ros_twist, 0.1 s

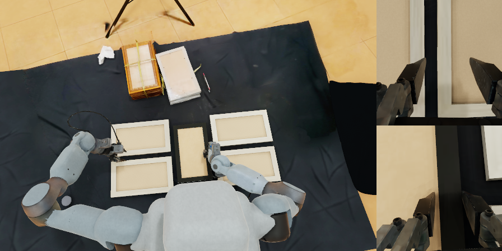R 367 -109 24, 44 12 -89, 0 -99 -14, 33. L 355 373 157, -10 -41 -91, -99 1 10, 51. Camera 71 17 1495, 31 -2 -95, -10 -99 -2

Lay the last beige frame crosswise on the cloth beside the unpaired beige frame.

right_twist: {linear: {x: 0.001, y: 0.000, z: -0.017}, angular: {x: 0.00, y: 0.00, z: 0.00}}
right_gripper: {position: 0.000}
left_twist: {linear: {x: 0.000, y: 0.000, z: 0.000}, angular: {x: 0.00, y: 0.00, z: 0.00}}
left_gripper: {position: 0.052}
